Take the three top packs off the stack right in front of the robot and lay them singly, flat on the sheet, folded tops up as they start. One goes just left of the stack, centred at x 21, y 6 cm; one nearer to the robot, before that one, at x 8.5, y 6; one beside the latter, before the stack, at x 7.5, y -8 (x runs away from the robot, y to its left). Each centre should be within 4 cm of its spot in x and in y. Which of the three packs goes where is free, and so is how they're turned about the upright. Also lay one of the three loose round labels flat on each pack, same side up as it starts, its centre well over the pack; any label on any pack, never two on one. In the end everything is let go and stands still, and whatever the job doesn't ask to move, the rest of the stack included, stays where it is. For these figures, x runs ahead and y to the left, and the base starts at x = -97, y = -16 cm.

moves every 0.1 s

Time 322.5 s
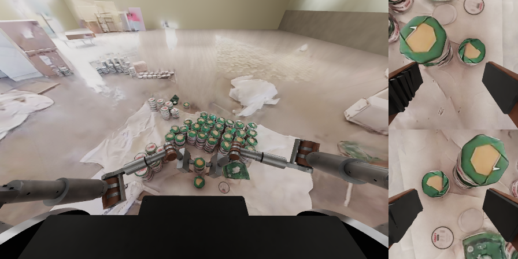C548 R527698333460591511526500597072e631621305 L498699339545589496493499400072e402636295 E500548

R508497541 L501496545500503503500
R505498527 L501495530500502502500
R502500513 L501498515
R500500504 L501499504
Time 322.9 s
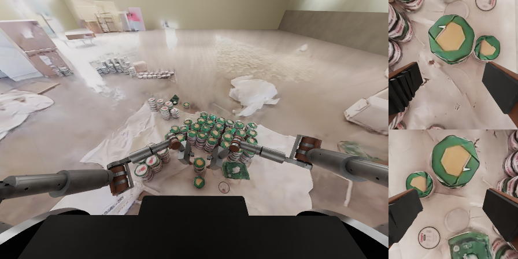C548 R530698343460591511527500596072e631618308 L498698351542591495490499400072e407629305 E500548

hold
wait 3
R498508501 L501508501
R496515503 L502516501
R493524504 L504525501
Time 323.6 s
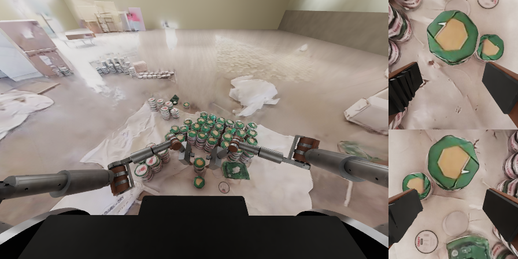C548 R528701345460591512527499596072e628619308 L499703351542591496490500400072e409629305 E500548

R491532504 L506532501
R490527502 L507527500
R491519501 L507519499
R493512501 L506511500e505495506
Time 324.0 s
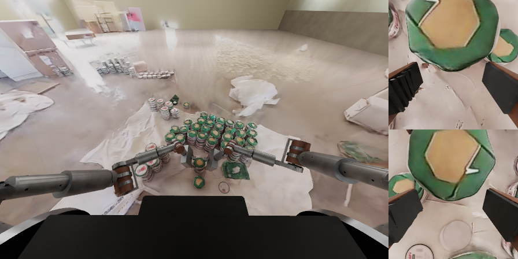C548 R525711346460591511527500596072e622622306 L502713350542590495490499401072e414628304 E500548

R495508500 L504507499e502494507
R498503500500500500479 L502502500501501500479
R500500500500500500479 L500500500501500500479
R500498500500500500489 L500499501500500500491
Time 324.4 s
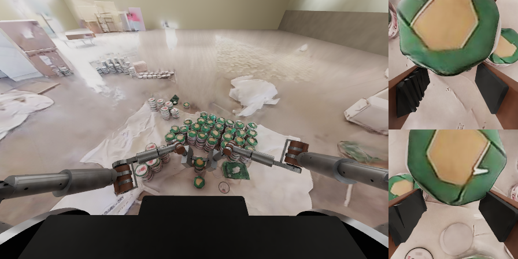C548 R524712346460591511527500596062e620623306 L502714351542591495490500401054e414627306 E500548

R499497500500500500489 L500498500
R498497501500500500489 L502496500
R497496501 L503496500
R497492500 L503492500e497497506
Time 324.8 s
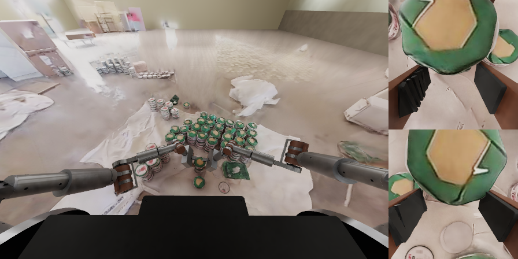C548 R524712346461591511527500596061e621623306 L503713350542591495489499401053e414626306 E500548

R496487501 L504487500e496496506
R497485501 L502485500
R498484501 L502484500
R499490501 L501490501
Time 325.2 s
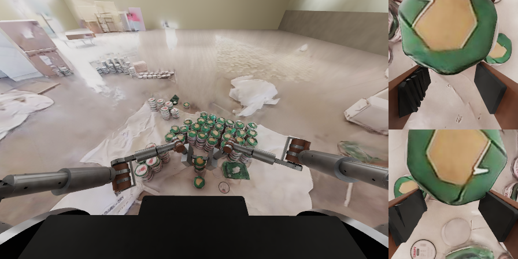C548 R524707346462592511527500596061e621621308 L502707351541591495489499401053e412626308 E500548

R499497501 L501497501
hold
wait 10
R492500495 L495500494
R485500490 L488501489
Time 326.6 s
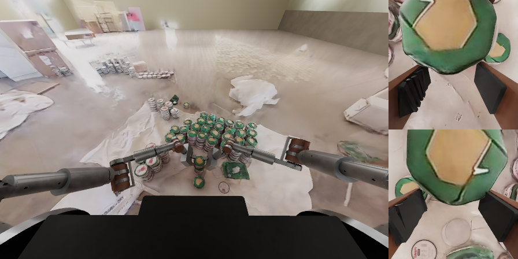C548 R522706345462592511527499596061e620621308 L501707350541591495490500401053e408627307 E500548

R472501481 L474503481
R462503474 L464503474
R457503470 L460504471
R456502469 L460505471e459519470
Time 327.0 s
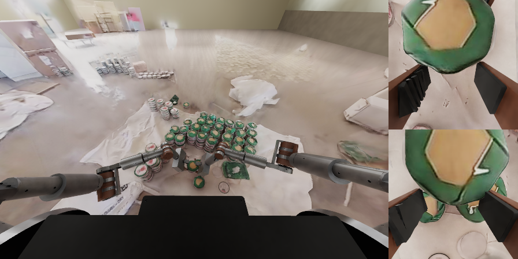C548 R508708335462592511527499596061e609625305 L486707340541591496489500401053e392634299 E500548

R456502469 L459505470e460517467
R456502469 L459504469
R459506472 L462509473
R463510475 L466513476
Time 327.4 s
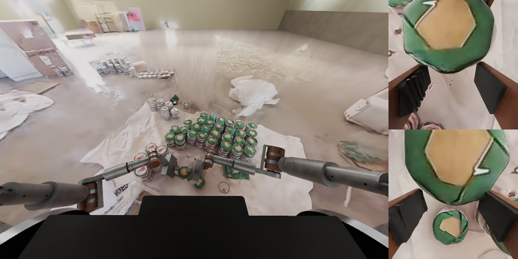C548 R492711324462592512527499596061e595628300 L470710329541591496489500401053e377638288 E500548

R477523483 L480525484
R488534492 L491537492
R495539496 L497541496
R497540498 L500541499
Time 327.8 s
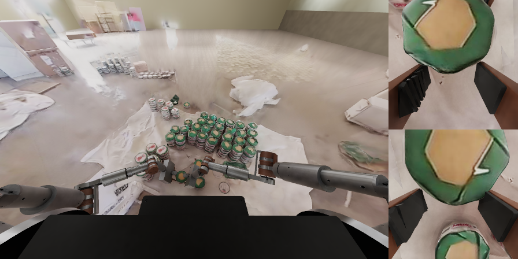C548 R488726321462592511527499596060e586630294 L466725326542591496489500401053e375640283 E500548

R498531498 L501532499
R498522498 L501522499
R498513499 L501513499
R498506499 L501508500
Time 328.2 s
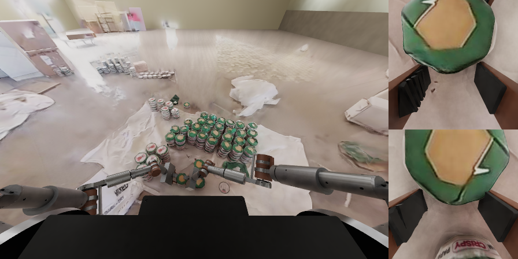C548 R488734321462592511526499596060e581630291 L466734325541591495490500401052e378641283 E500548

R500503499500500501514 L499505500500500500509
R502502499 L497503500500500500509
R503502498500500500505 L496503500500500500514
R504503499 L495503500500500500511
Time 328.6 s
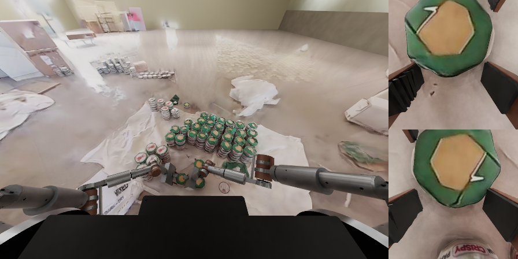C548 R486733321460591511527500596072e581630291 L466734325542590495490500401071e378641283 E500548

R502502499 L497502500
hold
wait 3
R501495500 L500495500
R501490500 L499490501
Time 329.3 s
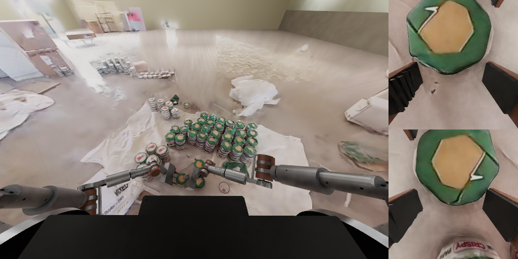C548 R487732321460591511527500596072e583630292 L466733325543590495489500401072e377641283 E500548

R502475500 L498474501
R502461500 L497460500
R505450502 L499451502
R509445503 L500446503
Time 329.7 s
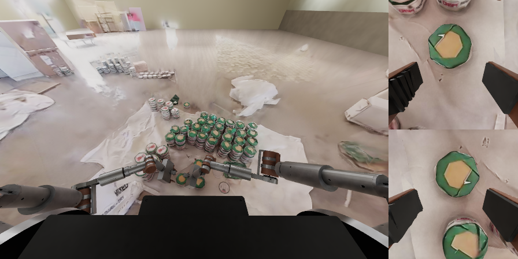C548 R489715319460591511527501596072e592630296 L465716325542590495490499401072e373639284 E500548

R524459513501504499500 L516460513501497500500
R537475521500507498500 L531476522501495500500
R551490528499509497500 L545487528500494499500
R556496532499511497500 L551494533500493499500
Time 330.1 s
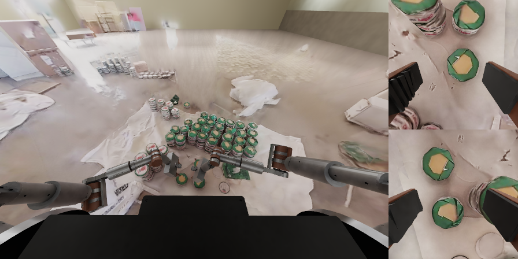C548 R506706328465592514537500593072e607627302 L478707334542591498497499400072e383638291 E500548

R558498532499511496500 L553496534500493500500
R556498531499511496500 L553496533500493500500
R542499523499508497500 L540496525500495499500
R529499516500505498500 L527496516500497499500
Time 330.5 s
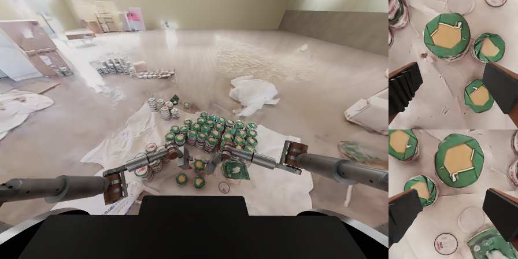C548 R526705339471594517550499587072e620624305 L497706346543590502506500400072e402634298 E500548

R514500508 L512499508
R503500502 L504499502
hold
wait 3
R498508501 L501508501
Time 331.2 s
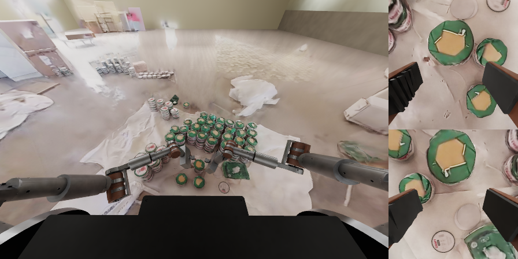C548 R528705340472594518551499586072e622624305 L499706348543590502507500400072e406633299 E500548

R495515502 L501516501
R492525503499500501500 L501526501
R489532503 L502532502500500501500
R491527503 L504527501
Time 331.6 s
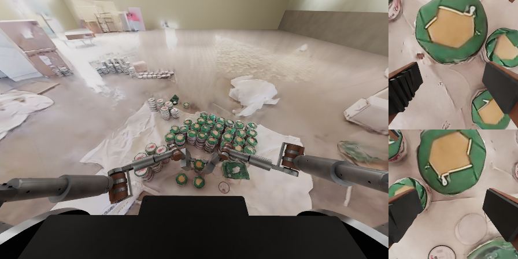C548 R524715342471594518551500586072e616626303 L499717348542591503507500400072e409633298 E500548

R491519503 L507519500
R494512503 L507511500
R495508501 L505507500e504495507
R497503500500500500479 L503503500500500500479e499496507
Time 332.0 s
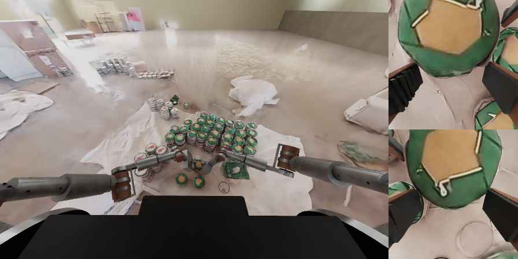C548 R522719344471594518551500586068e612627302 L502722348542591503507500400066e413632300 E500548

R499500500500500500479 L500500501500500500479
R500498500500500500487 L499498501500500500492
R501497500500500500487 L500497500
R499497501500500500487 L502496500
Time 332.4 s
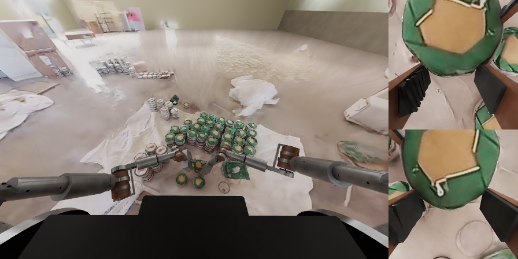C548 R522719343471594517551500586065e612627302 L502721348542591502507499400053e412631300 E500548

R497496502 L503496500
R497492502 L504492500
R497488502 L504487500
R498485501 L503485501
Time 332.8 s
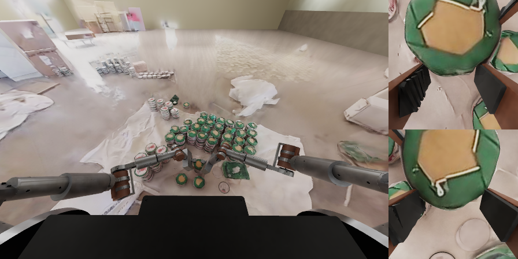C548 R522716344472595517551500586065e612626303 L502718348541591502507499400052e412631301 E500548

R498483501 L501484501
R499490501 L501490500
R499497500 L501497500
hold
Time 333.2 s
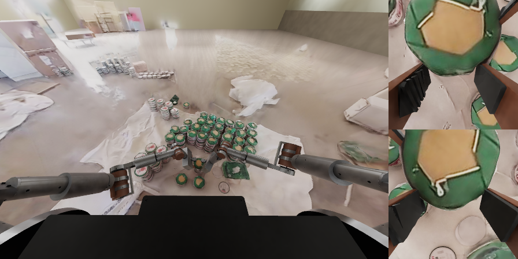C548 R522713344472595517551500586065e613625304 L502714348541591502507499400052e410631301 E500548

hold
B503504500
B505509500
B507513500
B508517500
B508518500
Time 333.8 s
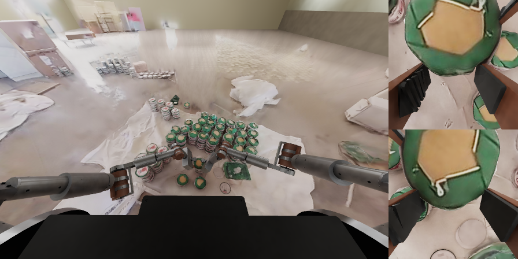C548 R522713344472595517551500586065e613625304 L502714348541591502507499400052e411631301 E500548

B509518499
B509518499
B509518500
B509518500
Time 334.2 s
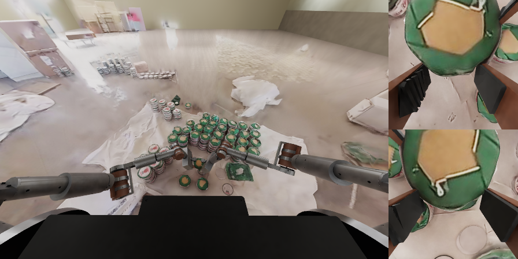C548 R522713344472595517551500586065e613625304 L502714348541591502507499400052e411631301 E500548

B508518500
B508518500
B508518499
B509517499
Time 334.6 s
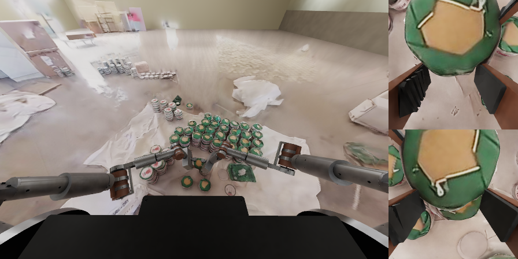C548 R522713344472595517551500586065e613625304 L502714348541591502507499400052e411631301 E500548

B509517500
B509517500
B509518500
B509518500
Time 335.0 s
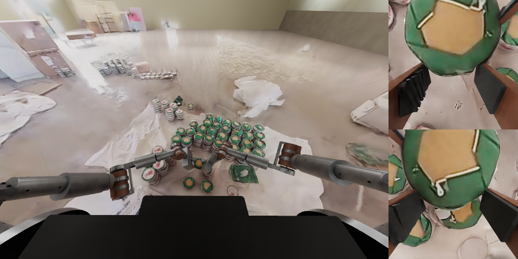C548 R522713344472595517551500586065e613625304 L502714348541591502507499400052e411631301 E500548

B509518500
B509518499
B508518499
B508518499
